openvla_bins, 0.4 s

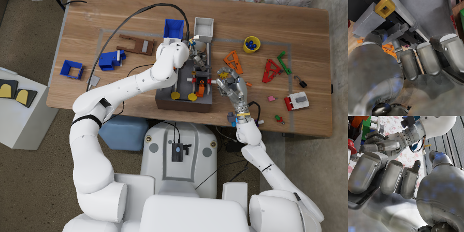R 164 -145 779, -89 -29 -36, -13 90 -41, 22, tips -60 -145 235, -57 -175 235, -29 -143 139, -8 -144 134, 11 -149 126. L 129 -216 935, 20 53 82, 4 -84 54, 12, tips -60 156 217, -60 177 219, -33 153 124, -12 156 120, 8 161 112. Camera 1037, 0 -20 -98

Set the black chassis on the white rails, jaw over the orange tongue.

128 128 128 128 128 128 67 128 128 128 128 128 128 128 128 128 128 128 128 128 128 128 128 130 127 129 127 128 0 128 128 128 128 128 128 128 128 128 128 128 128 128 128 128
